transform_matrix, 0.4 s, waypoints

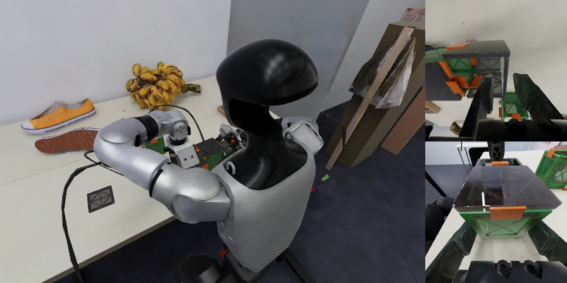R 262 -77 37, 6 91 -42, 100 -7 0, 73. L 265 55 76, 9 -2 -100, 7 100 -1, 30. Camera -175 232 572, 62 -43 -66, -57 -83 0
right matrix: 0.032 0.997 0.064 0.262 0.416 -0.072 0.907 -0.077 0.909 -0.002 -0.417 0.037; gripper: 0.073
left matrix: -0.993 0.074 0.088 0.265 0.072 0.997 -0.018 0.055 -0.089 -0.012 -0.996 0.076; gripper: 0.030

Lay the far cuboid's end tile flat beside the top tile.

right matrix: 0.047 0.997 0.062 0.261 0.427 -0.076 0.901 -0.079 0.903 -0.016 -0.429 0.035; gripper: 0.060
left matrix: -0.993 0.071 0.095 0.267 0.070 0.997 -0.010 0.054 -0.095 -0.003 -0.995 0.073
